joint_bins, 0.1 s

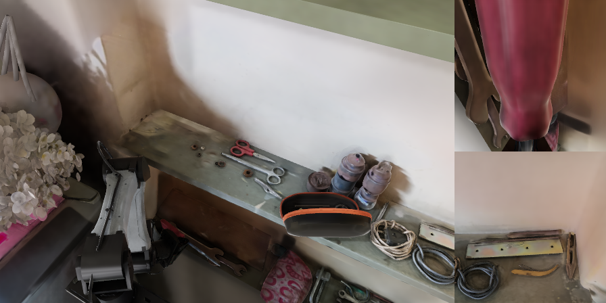R joints -18 52 66 -48 -16 -9, 276 -352 761, 84 1 -54, 0 -100 -2, 98. L joints 35 192 58 83 41 -53, 287 381 137, 76 -26 -59, 57 -16 80, 9. Camera -118 8 1149, 60 32 -74, 48 -88 1

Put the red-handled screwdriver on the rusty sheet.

128 128 128 128 128 128 255 128 135 144 124 129 125 0
